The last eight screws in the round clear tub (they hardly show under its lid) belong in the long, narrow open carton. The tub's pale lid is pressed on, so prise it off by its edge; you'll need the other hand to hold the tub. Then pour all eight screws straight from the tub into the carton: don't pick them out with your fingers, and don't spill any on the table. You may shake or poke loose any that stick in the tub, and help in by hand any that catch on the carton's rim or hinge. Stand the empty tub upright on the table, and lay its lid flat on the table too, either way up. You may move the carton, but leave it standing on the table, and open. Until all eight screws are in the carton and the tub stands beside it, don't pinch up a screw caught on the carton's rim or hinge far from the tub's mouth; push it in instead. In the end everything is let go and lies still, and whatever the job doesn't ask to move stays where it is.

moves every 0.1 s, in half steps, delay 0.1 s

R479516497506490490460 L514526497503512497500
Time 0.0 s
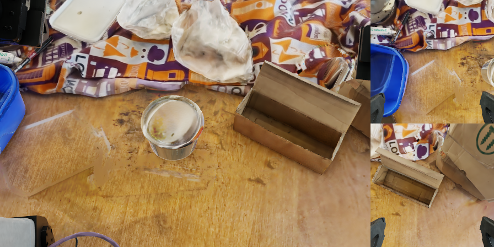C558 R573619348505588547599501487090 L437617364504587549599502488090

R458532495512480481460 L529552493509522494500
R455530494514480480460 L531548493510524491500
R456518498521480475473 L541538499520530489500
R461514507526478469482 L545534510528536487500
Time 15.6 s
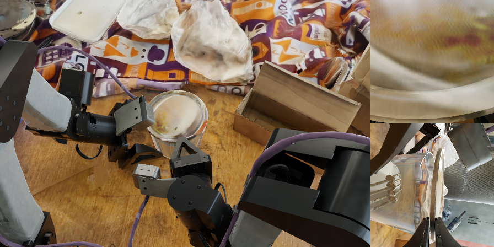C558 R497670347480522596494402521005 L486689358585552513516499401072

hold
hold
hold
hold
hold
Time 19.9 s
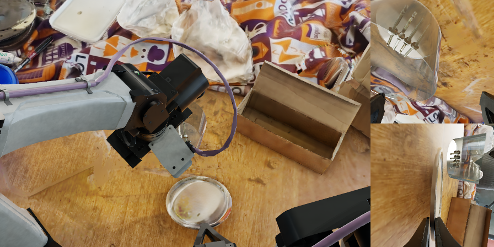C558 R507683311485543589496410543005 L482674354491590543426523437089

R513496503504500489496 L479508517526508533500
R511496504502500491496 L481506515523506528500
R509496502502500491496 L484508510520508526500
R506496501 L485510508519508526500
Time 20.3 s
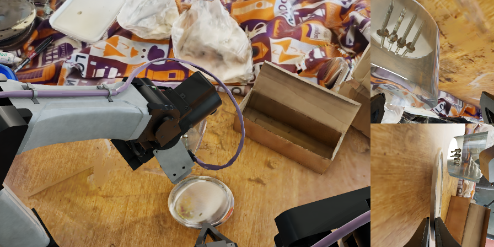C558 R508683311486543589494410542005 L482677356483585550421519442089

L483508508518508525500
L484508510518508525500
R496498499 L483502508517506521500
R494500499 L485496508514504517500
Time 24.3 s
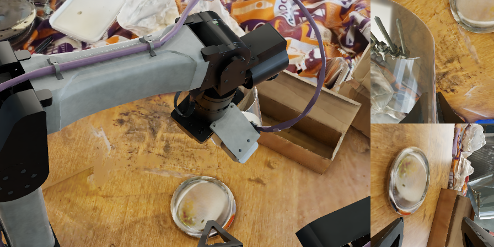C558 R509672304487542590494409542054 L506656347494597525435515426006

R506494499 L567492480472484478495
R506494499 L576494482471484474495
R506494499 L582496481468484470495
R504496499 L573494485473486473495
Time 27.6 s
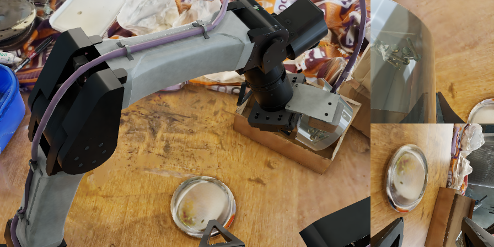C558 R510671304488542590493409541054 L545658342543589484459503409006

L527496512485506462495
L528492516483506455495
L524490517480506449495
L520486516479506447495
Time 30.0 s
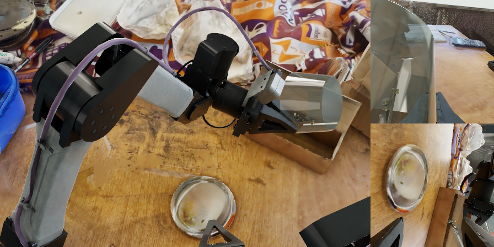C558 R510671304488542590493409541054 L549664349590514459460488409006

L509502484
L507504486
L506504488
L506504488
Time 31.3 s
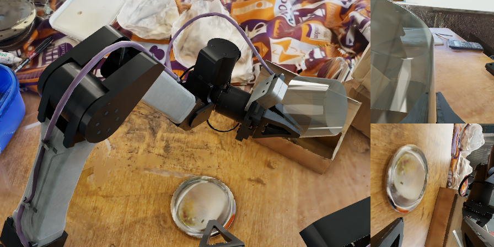C558 R510671304488542590493409541054 L550664346590511457458490410006

hold
hold
hold
hold
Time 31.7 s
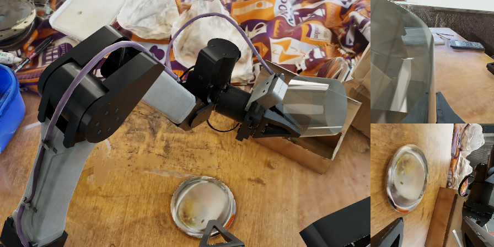C558 R510671304488542590493409541054 L550664347590512458459490409006

hold
L495494495506500509495
L491490488510500518495
L483480481519502526495
L480458478527504529495
L477448479532506534495
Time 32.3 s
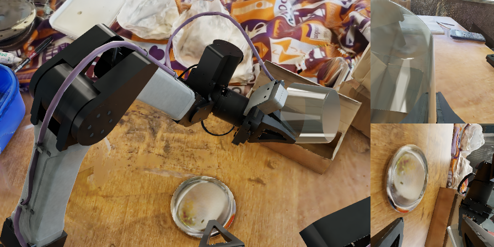C558 R510671304488542590493409541054 L548666345588522459461487409006

L468456477533506537495
L457470473531508544495
L448478471530508548495
L442476472532510550495
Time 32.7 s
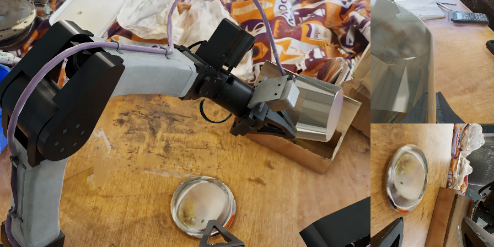C558 R510671304488542590493409541054 L546661344582543463461495408006

L437470476532512550495
L433466479534512548495
L430464481534512548495
L424466481534514548495
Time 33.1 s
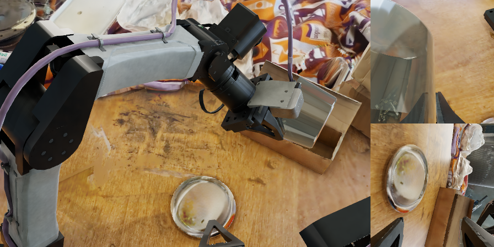C558 R510671304488542590493409541054 L540659342567567468458500409006

L422464483533514546495
L421466488533514546495
L418466492535514545495
L419468496537516543495
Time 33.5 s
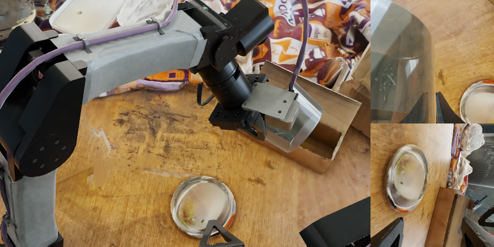C558 R510671304488542590493409541054 L531658342548585477452504412006

L418468499537516543495
L416470501538516540495
L415470505540516540495
L416474509542516539495
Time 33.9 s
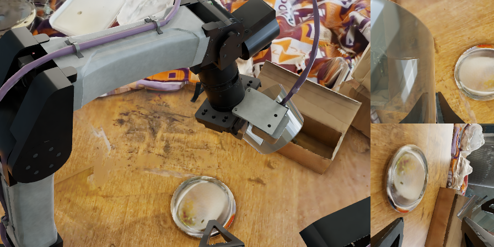C558 R510671304488542590493409541054 L522658343528596490445507417006

L412478510542516539495
L410488511540516540495
L409494513540516540495
L412494519540516540495
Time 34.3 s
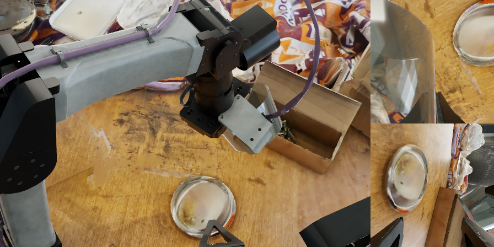C558 R510671304488542590493409541054 L512659346510599509437513424006

L415494522542516538495
L418492525543518535495
L420492529545518535495
L423492532548518532495
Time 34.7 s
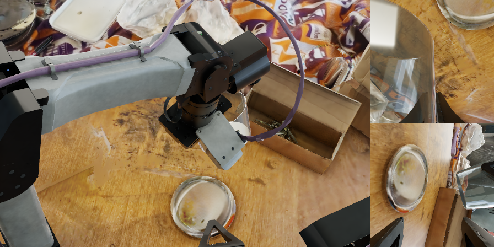C558 R510671304488542590493409541054 L500662348492596526428512431006

L426494534548518532495
L425502538552516529495
L428506542553516525495
L449496537543512517495
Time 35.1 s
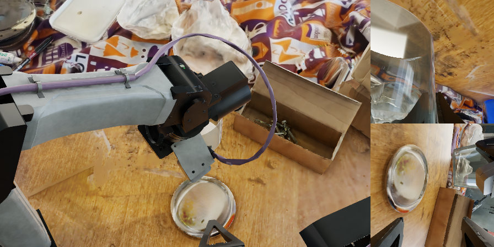C558 R510671304488542590493409541054 L488668351480587546421513441006

L471498533530508507495
L489500533523504501495
L486512526518504500495
L482512521513502503495
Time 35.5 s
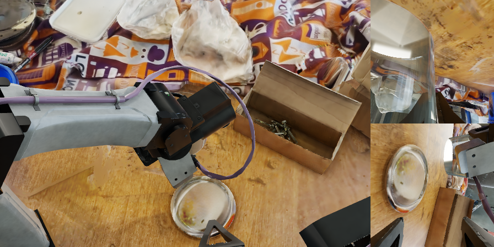C558 R510671304488542590493409541054 L483672354479579557417516447006

L484510518511500504495
L490498517511500502495
L488502511505500505495
L485506508502498508495
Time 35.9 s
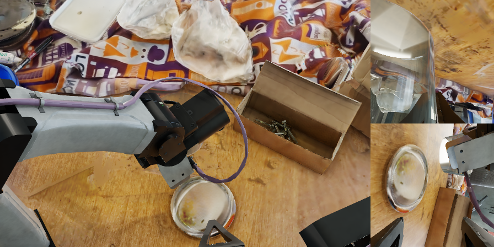C558 R510671304488542590493409541054 L483675356480577561416519449006

L485510506500498510495
L482512504499498513495
L482512504499498513495
L482506502498498511495
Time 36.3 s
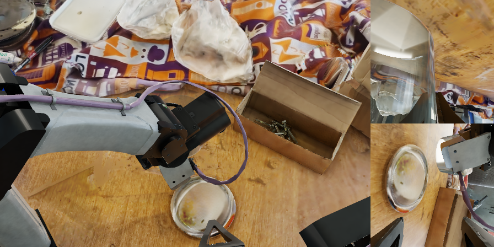C558 R510671304488542590493409541054 L483678356479577560416517449006

L482500502500498508495
L482496502500498508495
L482496502500498508495
L482496502500498508495
L482496500500498508495
L484496500500498508495
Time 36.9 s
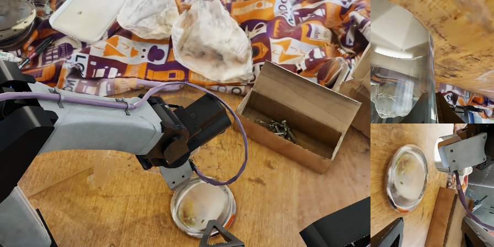C558 R510671304488542590493409541054 L482679357477577560416515449006

L489496498499500506495
L491496498
L496496499
hold
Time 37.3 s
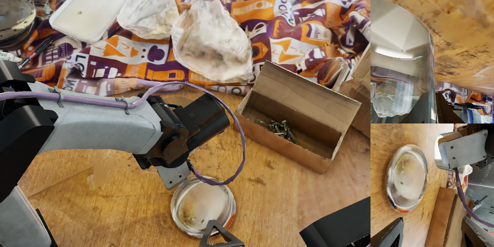C558 R510671304488542590493409541054 L481679357475576560415513448006

hold
L502496501
L502496501
L502498501
L502498501
L502498501
L502498501
L502498501
L502496501501500498540
L502496500501500498540
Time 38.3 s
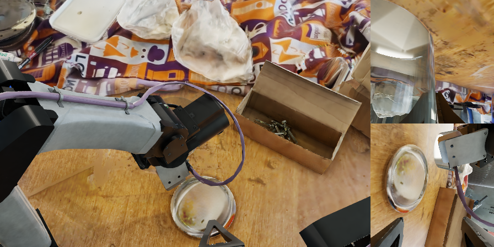C558 R510671304488542590493409541054 L481679356475576560415512448012

L502492500501500496540
L500488500503500495540
L497456497511500485538
L495430495516500474519
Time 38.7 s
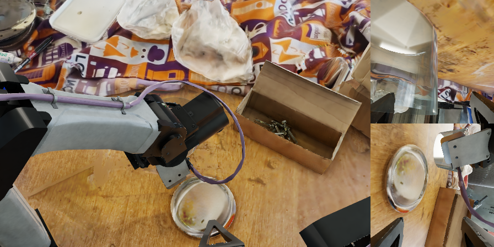C558 R510671304488542590493409541054 L481677357476576561416515449078

L464414488523494466500
L438414482526490463500
L428450480518488473500
L441478483512490483500
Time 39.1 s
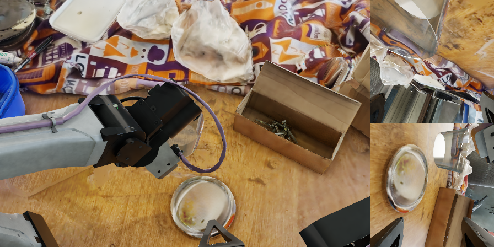C558 R510671304488542590493409541054 L475662355489570571423539450089

L458500487506492492500
L469508489503494495500
L474504494503494495500
L479500497505494495500
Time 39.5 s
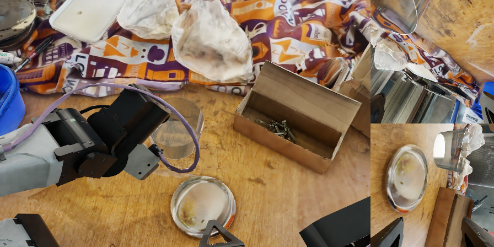C558 R510671304488542590493409541054 L467660353490567574428546449089

L483502496503496495500
L485502495503496495500
L485502495503496495500
L485502495
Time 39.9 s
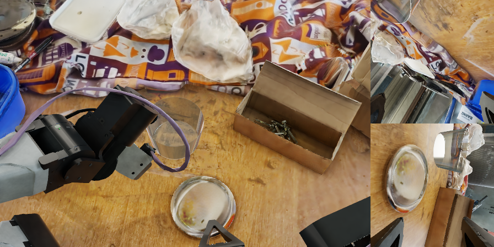C558 R510671304488542590493409541054 L464659352490565575431550448089

L489506496
L496506499
L502508500
L502510500
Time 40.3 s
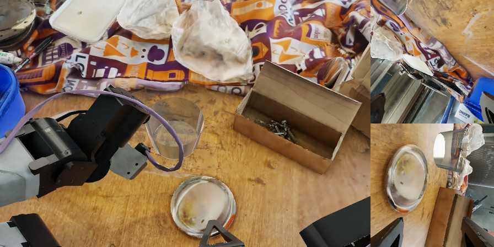C558 R510671304488542590493409541054 L462658352490564576432551448089

L502510500
L502510500
L504508499
L504504501
L504502501
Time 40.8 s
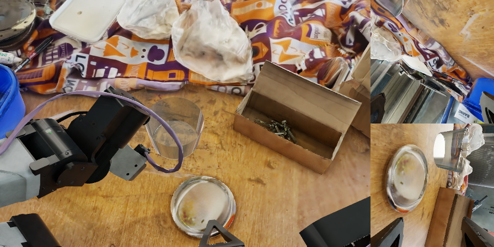C558 R510671304488542590493409541054 L462659352489565576431550448089

L504502501
L504500501
L504500501
hold
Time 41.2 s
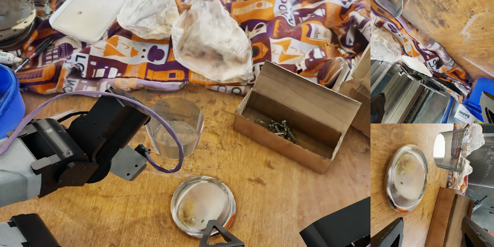C558 R510671304488542590493409541054 L462659352490565576431550448089

hold
hold
hold
hold
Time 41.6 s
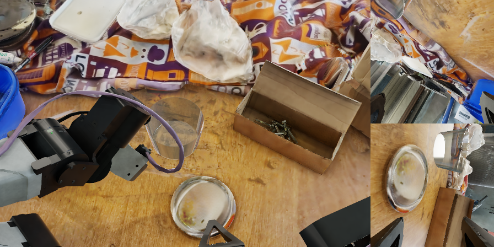C558 R510671304488542590493409541054 L462659352490565575431550448089

hold
hold
hold
hold
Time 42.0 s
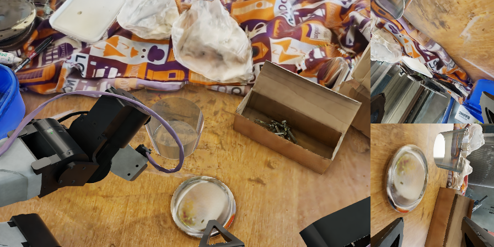C558 R510671304488542590493409541054 L462659352490565575431550448089

hold
hold
hold
hold
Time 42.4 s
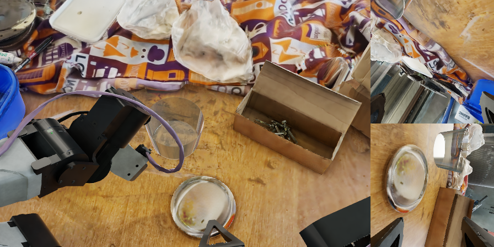C558 R510671304488542590493409541054 L462659352490565575431550448089

hold
hold
hold
hold
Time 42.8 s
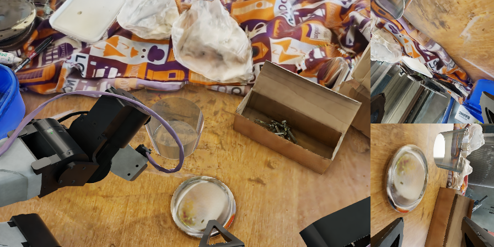C558 R510671304488542590493409541054 L462659352490565575431550448089

done
